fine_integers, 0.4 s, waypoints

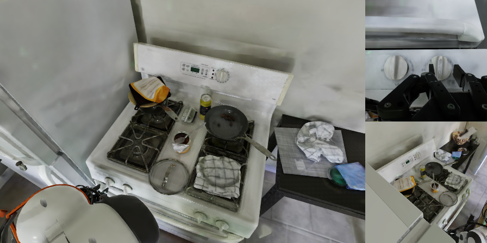R 338 418 -40, 76 -5 -65, 8 100 2, 38. Camera 152 -8 816, 59 18 -79, 29 -96 0
33829,41761,-4023,1015,22767,-240,3815

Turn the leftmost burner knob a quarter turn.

33047,41505,-4758,654,22929,-211,3880
